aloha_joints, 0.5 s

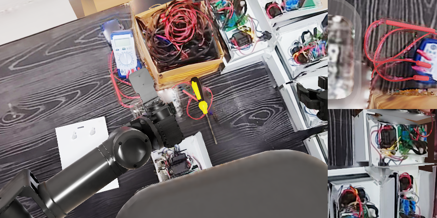R joints 15 -107 54 -136 -84 -22 -34, 297 -369 221, 66 2 -75, 4 -100 0, 49. L joints -26 22 -73 -97 101 7 82, 351 14 83, 33 8 -94, 22 -98 -1, 83. Camera 158 30 939, 23 -6 -97, -25 -97 0
[-0.447, 0.391, -1.278, -1.687, 1.759, 0.114, 1.440, 0.78, 0.266, -1.862, 0.936, -2.377, -1.464, -0.381, -0.598, 0.46]

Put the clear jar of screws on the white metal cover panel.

[-0.434, 0.614, -1.259, -1.882, 1.802, 0.185, 1.386, 0.63, 0.266, -1.843, 0.925, -2.374, -1.459, -0.364, -0.610, 0.47]
